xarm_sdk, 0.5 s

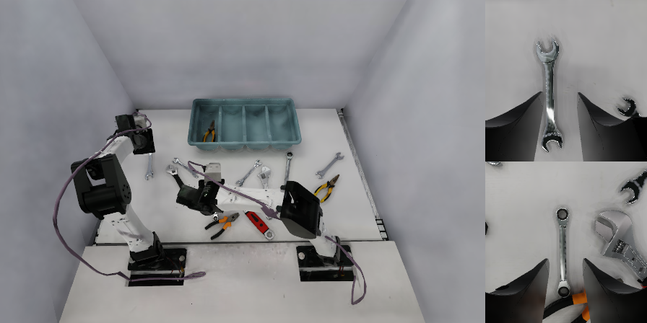R 211 101 74, 65 0 -76, 1 -100 1, 39. L 446 409 68, 60 9 -79, 15 -99 0, 39. Camera -109 9 852, 53 -2 -85, -2 -100 1
right.set_servo_cartesian([211.4, 101.3, 74.4, 179.2, -40.9, 1.3])
right.set_gripper_position(358)
left.set_servo_cartesian([446.2, 409.4, 68.2, 179.9, -37.5, 8.6])
left.set_gripper_position(361)

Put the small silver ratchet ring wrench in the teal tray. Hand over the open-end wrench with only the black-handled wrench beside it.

right.set_servo_cartesian([213.3, 98.2, 75.3, 178.2, -41.2, 1.5])
right.set_gripper_position(349)
left.set_servo_cartesian([448.3, 414.5, 66.5, 180.1, -40.3, 8.8])
left.set_gripper_position(357)
